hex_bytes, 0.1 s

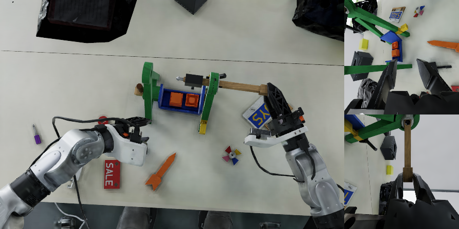R 201 641 210, -37 0 93, 0 -100 0, 18. L -57 729 139, 69 65 31, -17 57 -80, 39. Camera 834, 0 97 24, 100 0 0

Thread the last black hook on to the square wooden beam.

800800800800800800FFF7978667F87468206E2880
